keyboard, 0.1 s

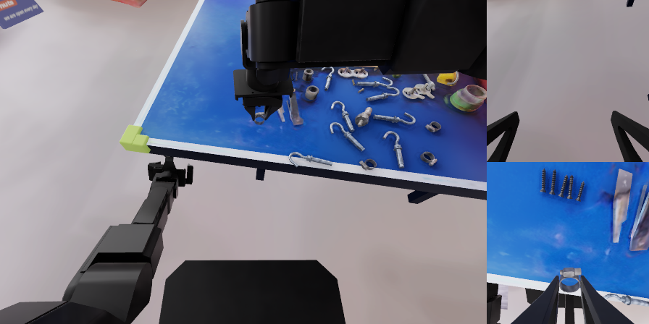R 33 349 317, 0 100 1, 100 0 7, 23. L -257 696 386, -11 55 83, 98 18 1, 99. Base. Camera 407, 0 87 50, 100 0 0

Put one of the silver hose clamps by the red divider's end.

R> a5 r2 s2 q3 j1 x6 L> x1
